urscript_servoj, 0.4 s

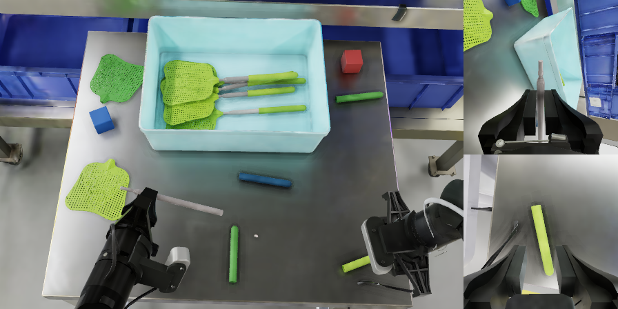R joints -3 79 -45 15 65 -110, 204 -258 40, -6 23 -97, 98 17 -2, 30. L joints -70 69 -28 87 51 -16, 260 117 130, 89 -18 -43, 37 -29 88, 8. Camera 16 9 842, 41 -2 -91, 2 -100 3
servoj([-0.0536, 1.3798, -0.7870, 0.2551, 1.1304, -1.9168]) # right
rq_move(166) # right
servoj([-1.2156, 1.2098, -0.4838, 1.5119, 0.8961, -0.2766]) # left
rq_move(230) # left

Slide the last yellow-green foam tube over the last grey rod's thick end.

servoj([-0.0505, 1.4131, -0.7405, 0.2672, 1.0338, -1.9388]) # right
rq_move(163) # right
servoj([-1.2156, 1.2098, -0.4838, 1.5119, 0.8927, -0.2766]) # left
rq_move(255) # left
